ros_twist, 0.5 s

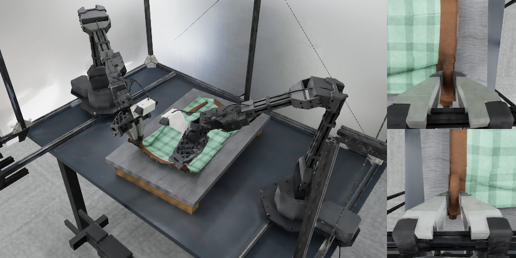R -175 -135 157, -10 38 -92, 99 10 -7, 12. L -180 58 152, -4 -38 -92, -99 -7 7, 12. Camera -827 -729 989, 60 50 -62, 64 -77 0

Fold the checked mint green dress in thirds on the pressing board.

right_twist: {linear: {x: 0.133, y: 0.016, z: 0.158}, angular: {x: -0.03, y: 0.31, z: -0.01}}
right_gripper: {position: 0.000}
left_twist: {linear: {x: 0.134, y: 0.011, z: 0.157}, angular: {x: -0.03, y: 0.35, z: 0.01}}
left_gripper: {position: 0.000}
